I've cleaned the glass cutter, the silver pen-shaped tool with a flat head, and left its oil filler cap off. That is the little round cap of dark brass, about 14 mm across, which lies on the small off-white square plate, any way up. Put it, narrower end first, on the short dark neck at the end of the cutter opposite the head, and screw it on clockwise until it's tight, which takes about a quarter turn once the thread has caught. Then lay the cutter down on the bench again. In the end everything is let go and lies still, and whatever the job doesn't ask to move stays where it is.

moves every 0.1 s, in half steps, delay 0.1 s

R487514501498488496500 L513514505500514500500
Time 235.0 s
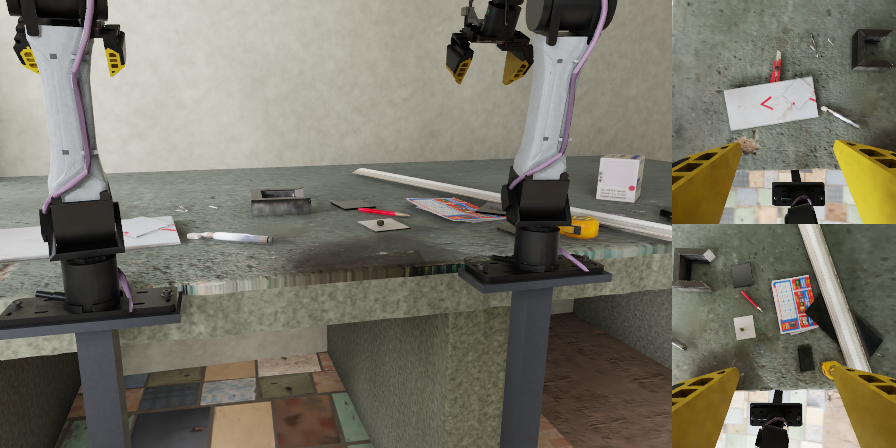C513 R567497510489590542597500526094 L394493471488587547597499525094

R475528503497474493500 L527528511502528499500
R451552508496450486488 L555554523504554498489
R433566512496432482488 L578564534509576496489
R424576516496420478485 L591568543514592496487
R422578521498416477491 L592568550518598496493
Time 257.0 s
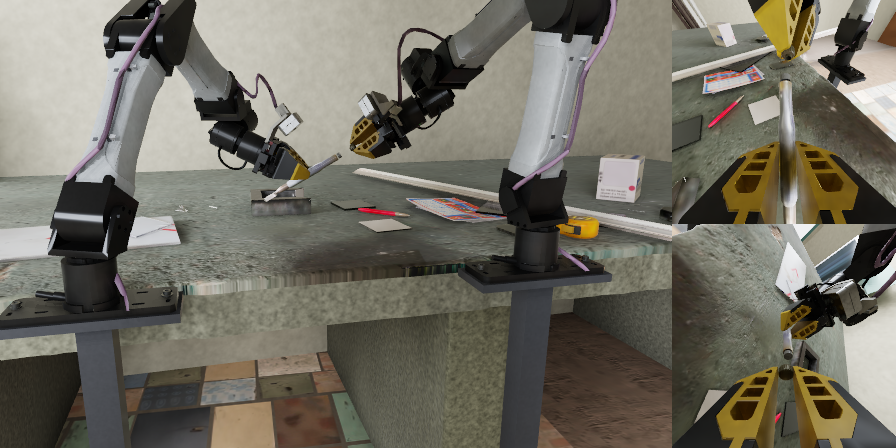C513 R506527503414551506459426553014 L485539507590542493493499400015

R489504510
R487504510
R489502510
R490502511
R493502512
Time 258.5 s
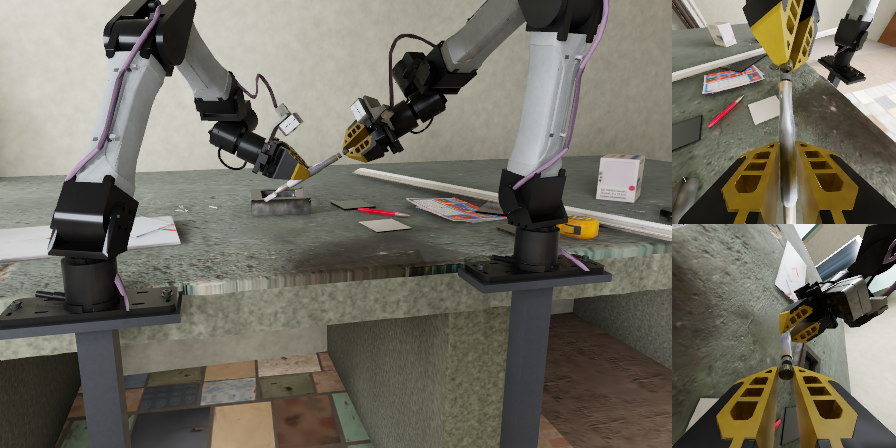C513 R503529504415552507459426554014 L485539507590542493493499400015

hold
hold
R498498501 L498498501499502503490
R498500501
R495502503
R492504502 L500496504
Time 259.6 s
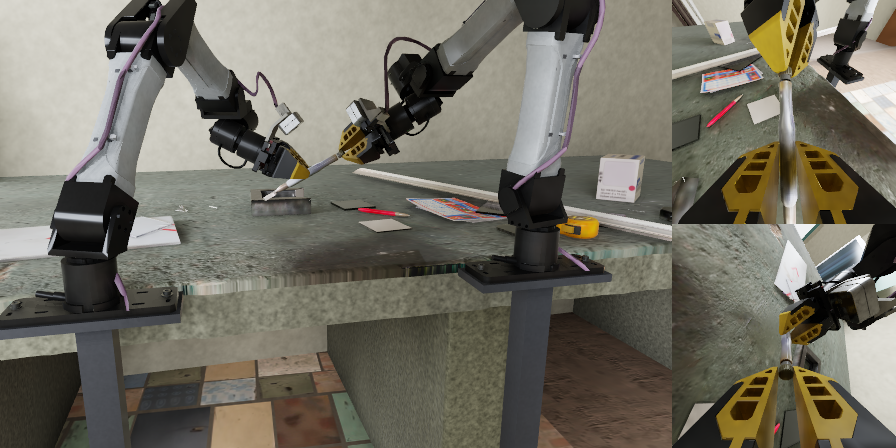C513 R500530505414551506459426553014 L485539507590543492492498400015

R495506503
R495504503485508501500
R492502502472516502500 L500498500502500499490
R492502502452528505500 L500496500504498498490
R492498502435538508500 L503494501507498497490
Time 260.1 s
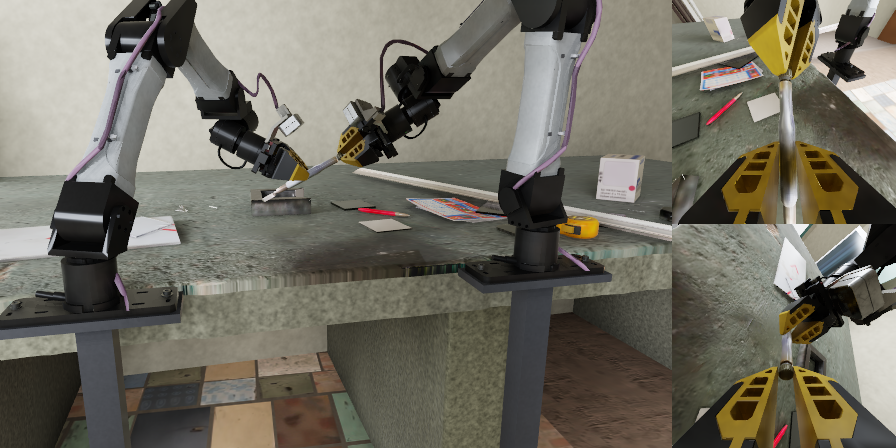C513 R500532505415553506463433564014 L485540507589545492493498400015

R491498500425544509500 L502494499507496497490
R493496499418548510500 L501490497507496497490
R492490497417548512500 L503486496507496497490
R492486497416548513500 L501482497508496498490
R492486497416550513500 L501482497508494498490
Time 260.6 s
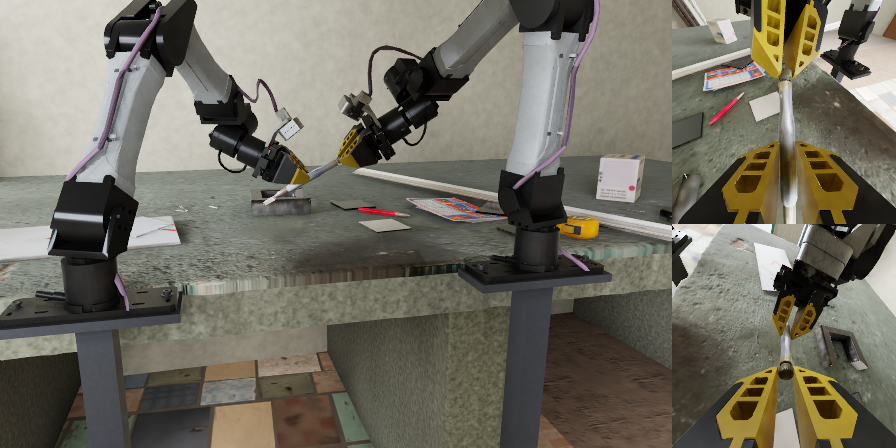C513 R500533505416554507490472595014 L485542507590544495494502400015

R492486497416550513500 L501482497508494498490
R492486497414550514500 L501482497511494499490
R493486499416550513500 L502482499511494499490
R494486501416550513500 L502482499511494499490
R496488500412552515500 L501482502516494501490
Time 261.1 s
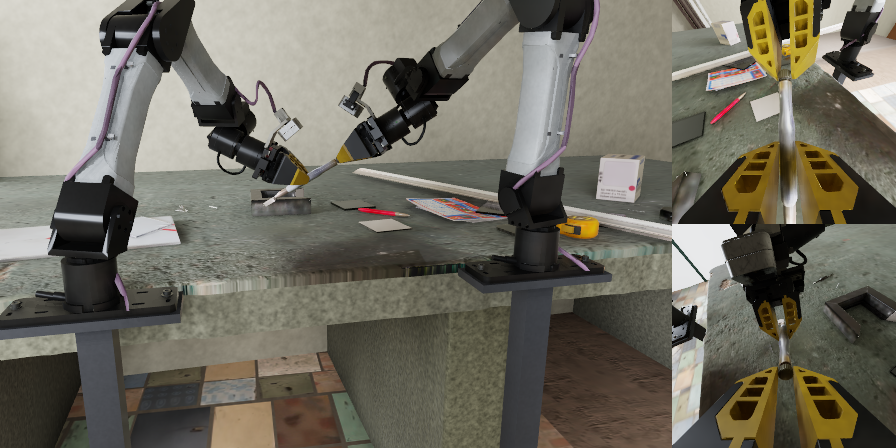C513 R499532504416554506518516597015 L485542506590543497496501400015

R496488502409554514500 L503480505521496501490
R496488502407554515500 L503480505521496501490
R498490501418548514500 L503480505521496501490
R498490501428542512500 L503482505521496501490
R498490501450530510500 L503482505519496502490
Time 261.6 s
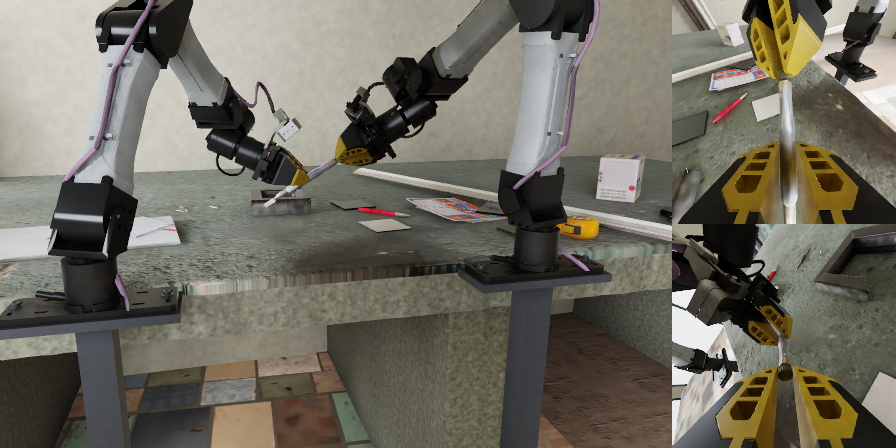C513 R499531505415553507545563564014 L485541506591542501499505400014

R498492501470516507500 L500484504514496502490
R500492500487506506500 L502484504512496503490
R499492498496502506500 L501484502508498503490
R497492499 L501486502
R499492498 L503488501
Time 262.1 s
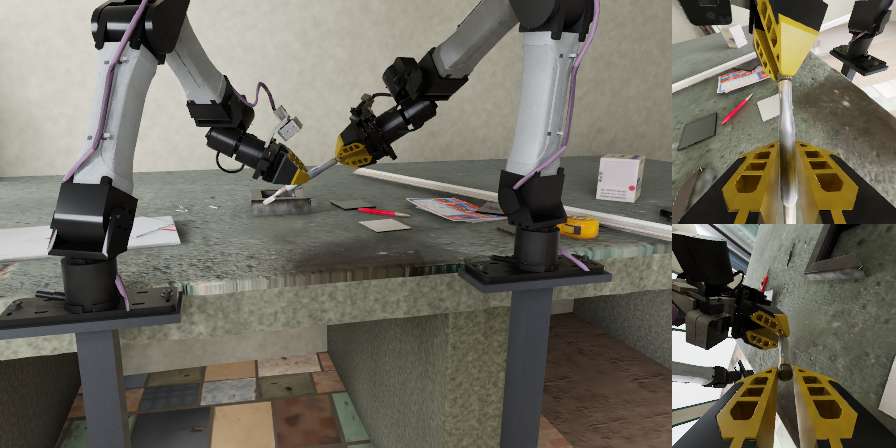C513 R498531505415553507549571551014 L484541507590544505500511401014

R499494498 L504490500
R499494498 L504490498
R498494496 L504492498
R500496496 L504492498
R501496497 L504492498
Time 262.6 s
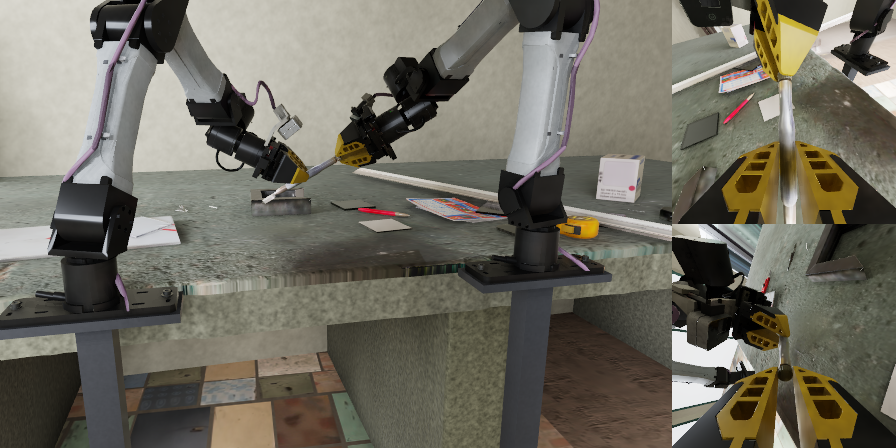C513 R498531505414551507547572551014 L484540507590544505500511401014

R500496496 L504494498
R498496496 L504494498
R499498498 L504494498
L502496499
L502496499
L502496499
L502496499
L502496499
L502496499
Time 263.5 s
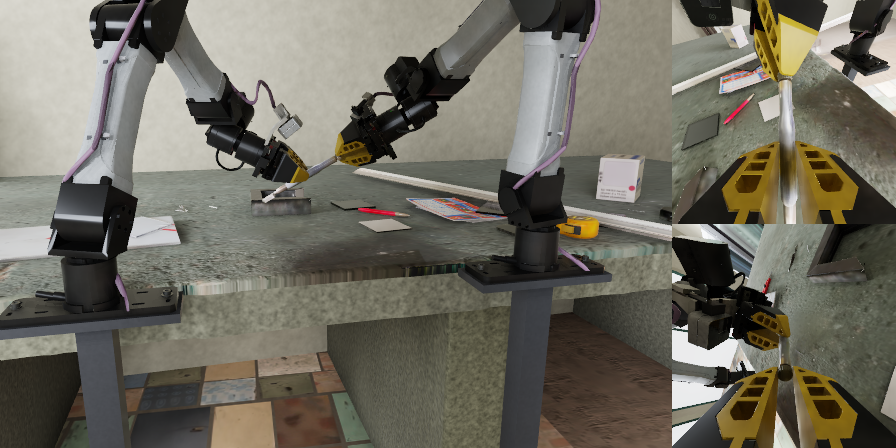C513 R498530505414551507547572552014 L484540507590544505500511401014

hold
hold
hold
hold
R502500499478510501500 L503498501503500496490
R504498498460522504500 L503498501505500497490
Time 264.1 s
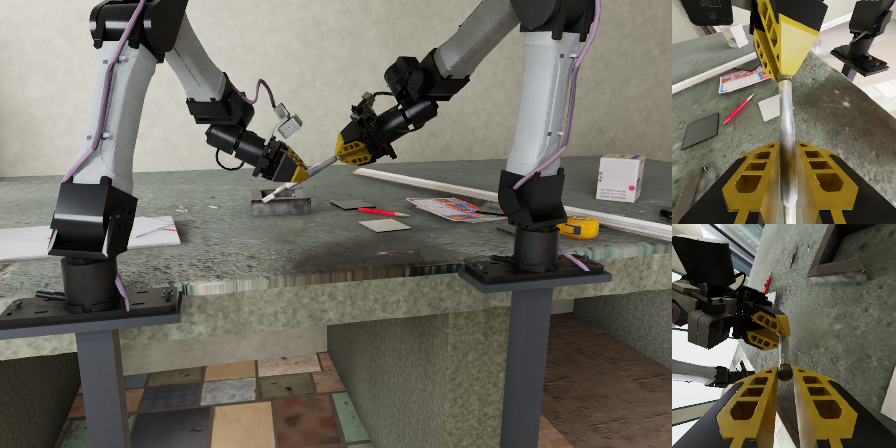C513 R498530505414551507547572552014 L484540507590544505500511401014

R504498498429540505500 L503498501507498497490
R502500499406554507500 L503500501510496498490
R502504499391562507500 L500502500511494499490
R502504499383566509500 L500502500511494499490
R501504502378570509500 L499502503512492501490
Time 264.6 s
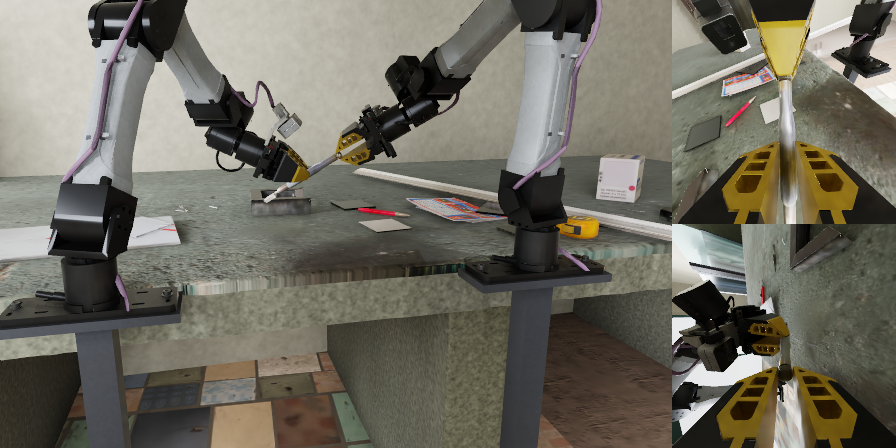C513 R499529505414550507550586499014 L485539507591541507502513401014

R501504502376572510500 L499502503514492502490
R501504502384566508500 L498502505517494503490
R502504504397560506500 L500502509520494504490
R504504505425546504500 L501502511520496506490
R506502504448532502500 L501502511520496506490
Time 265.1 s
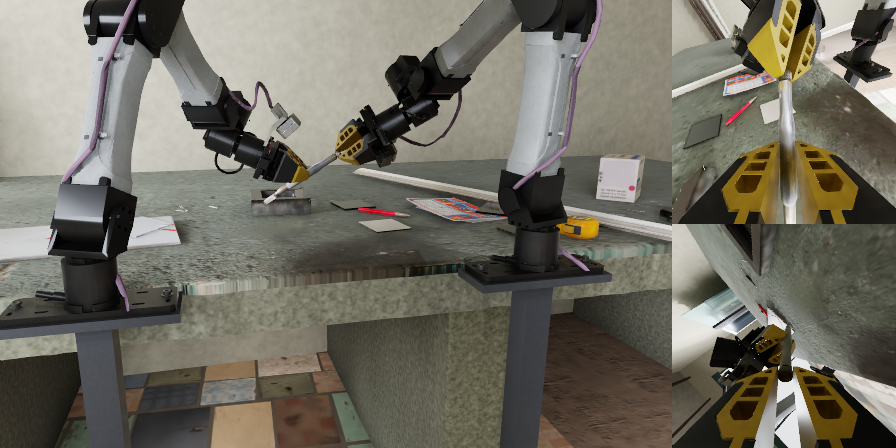C513 R498529505414550506536570439014 L485539506591540509505512401014

R506502504467522500500 L501502511519496507490
R506504504478516499500 L500504509517496508490
R506506504483512497500 L498506510514498507490
R505506502486510498500 L499508507510498506490
R505506502488508497500 L498508505506498504490
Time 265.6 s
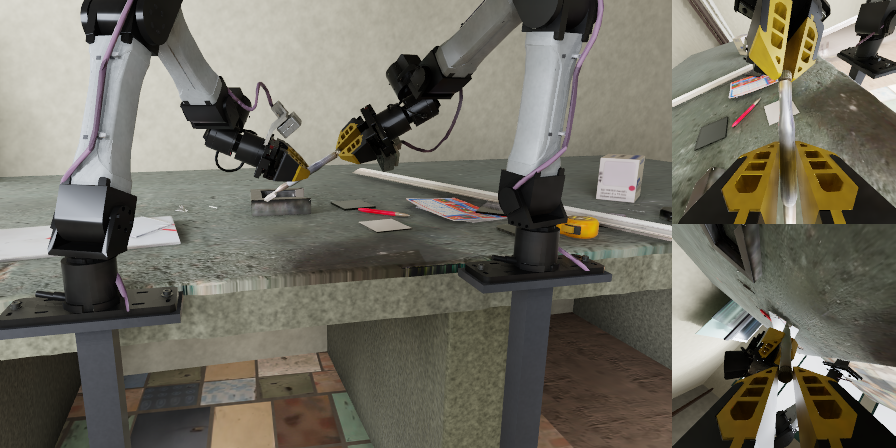C513 R499529506414550507532564430014 L485538507591540512505519402014

R504506503490508498500 L497508504
R503504501493506499500 L496508502
L496506502
L496506502
L496506500
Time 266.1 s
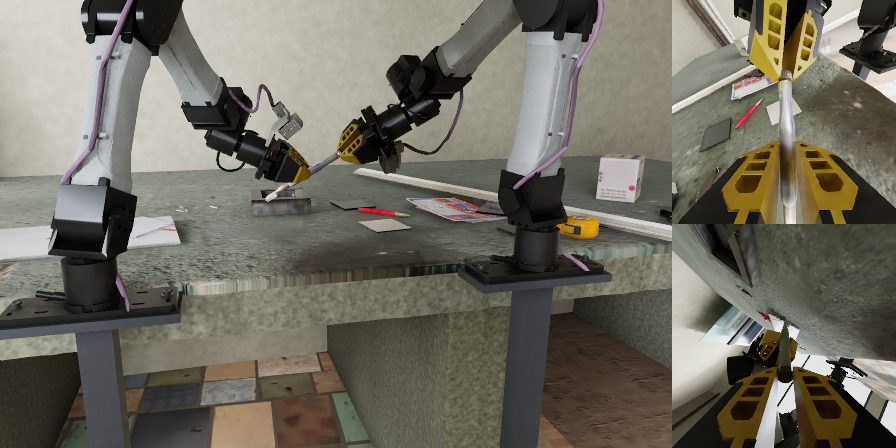C513 R499529506414551507530560426014 L485539507591540514505522403014

L496506500
L496506500
L496506500
L496506500
L496504500
L496504500
L496504500
L496504500
L497504499
L497504499
L497504499
R500500500502498499528 L497504499
R500500500502498499528 L497504499
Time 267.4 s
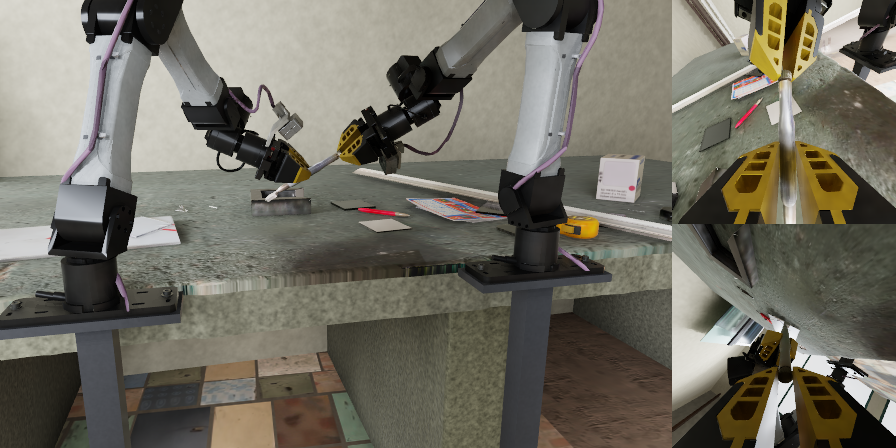C513 R499529506414551507529560426023 L485539507590541514505522403014

R501500502502500499518 L497502499
hold
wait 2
R521488501505504502500 L486510498
R542476500511510504500 L472516498
R581458499519524507500 L432538472492512521490
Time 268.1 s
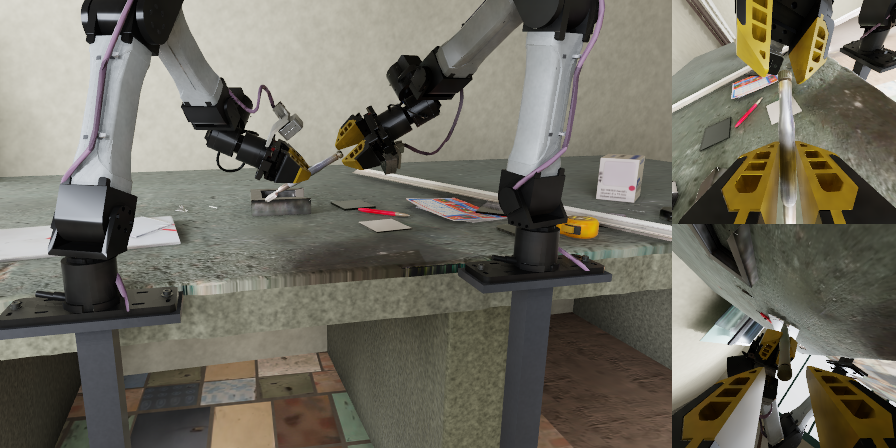C513 R501528505414550509529561426041 L485540507590541514505521402014

R611444505525534510500 L394554448487522544490
R613448511526538508500 L366564426482534560490
R603458516523536507500 L356576406478540570490
R577478514515528504500 L367596392469542570490
R561492513509524500500 L380608386465542567490
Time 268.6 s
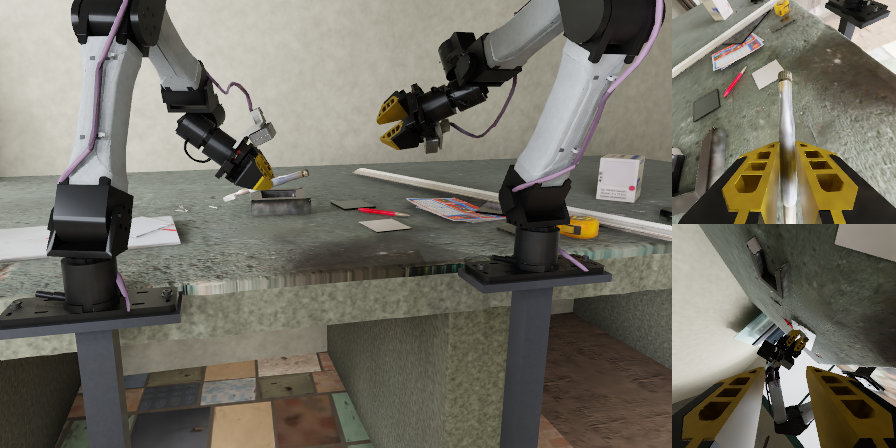C513 R522517506416540537507575434041 L462547500573568503488517402014

R533498509504512500500 L419604412469536552490
R517502508502506499500 L449594442478528537490
R508506507 L472576464483518521490
R505506506 L485564472485512511490
R505506506 L491548476487508506490
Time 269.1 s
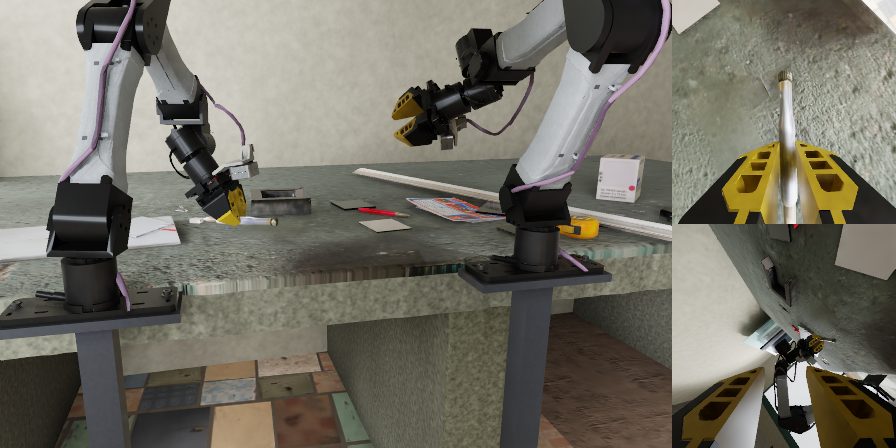C513 R525516506418539542504576435041 L453561492555582488473504404014

R505506506 L494540478488506503490
R504506505 L498532481490504502490
R502506504 L500530480489504501490
R501504502 L499526478487504501490
L499524478487504500490
